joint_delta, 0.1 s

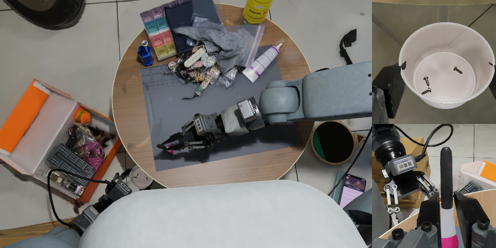R joints -154 -46 68 110 55 31 -19, 230 56 92, -22 92 -31, 97 23 -1, 14. L joints 102 -21 12 -117 -21 -14 -16, 174 134 -67, 57 -59 -57, -72 -69 0, 64. Camera 103 15 915, 21 -2 -98, -8 -100 0

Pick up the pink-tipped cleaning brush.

R513515505508500481491486 L500500500500500500500497
